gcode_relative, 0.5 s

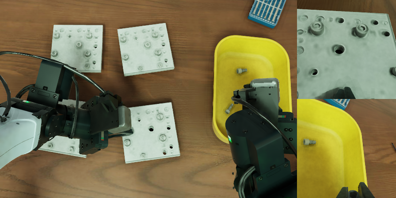R 310 -226 153, 75 -37 -54, -12 -89 44, 8. L 280 39 48, -1 -80 -60, -99 -6 11, 0. Camera 142 4 712, 30 -2 -95, 0 -100 2

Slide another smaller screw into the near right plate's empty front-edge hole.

T1 G91 G1 X-20.9 Y49.3 Z-10.1 A6.9 B-6.3 C7.1 S1.7
T2 G91 G1 X0.0 Y-0.4 Z0.0
